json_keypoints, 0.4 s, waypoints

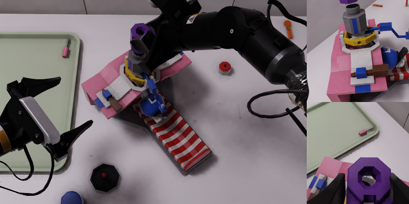R 398 24 248, 37 65 -66, 85 -53 -5, 37. L 284 162 198, 63 -70 -34, -77 -62 -16, 98. Camera -28 -8 864, 43 2 -90, 2 -100 -1
{"right": {"points": [353.2, -54.1, 327.3, 374.1, 39.5, 249.7, 422.2, 9.3, 247.0]}, "left": {"points": [208.3, 245.6, 238.8, 238.3, 125.3, 188.6, 329.2, 198.0, 207.5]}}

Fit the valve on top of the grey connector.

{"right": {"points": [352.4, -52.8, 323.0, 375.4, 37.7, 244.0, 415.4, 13.0, 241.4]}, "left": {"points": [208.4, 245.6, 238.9, 237.7, 124.8, 188.6, 329.9, 198.5, 207.4]}}
